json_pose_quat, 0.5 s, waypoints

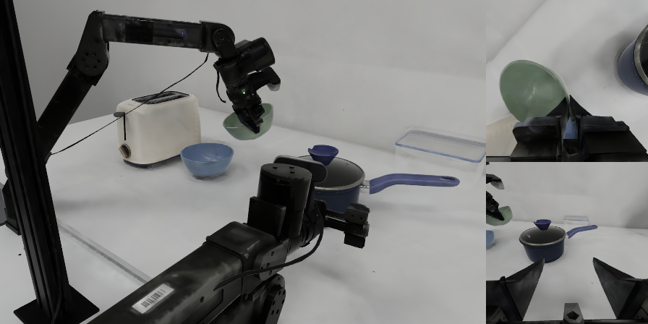R 241 -285 113, 98 9 -19, 10 -99 4, 88. L 449 30 126, 46 -1 -89, -53 -81 -26, 2. Camera -300 -555 433, 71 59 -38, 64 -77 0
{"right": {"position": [0.241, -0.285, 0.113], "rotation": [0.016, -0.770, -0.050, -0.636], "gripper": 0.088}, "left": {"position": [0.449, 0.030, 0.126], "rotation": [0.068, -0.923, 0.302, -0.229], "gripper": 0.002}}

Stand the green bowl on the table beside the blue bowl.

{"left": {"position": [0.509, 0.101, 0.093], "rotation": [0.103, -0.960, 0.155, -0.208], "gripper": 0.000}}
